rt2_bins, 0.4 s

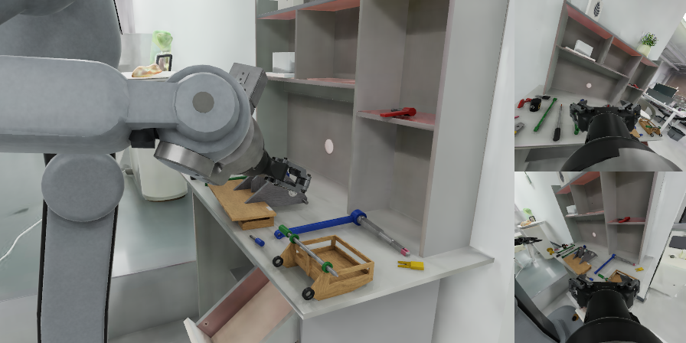R 300 -320 210, 60 62 -50, 64 -75 -17, 102. L 280 302 243, 91 -38 -15, -30 -87 39, 102. Camera 25 -881 410, 38 88 -28, 92 -40 0

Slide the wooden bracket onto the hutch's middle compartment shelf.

0 124 131 126 149 151 175 0 142 105 128 112 178 113 0
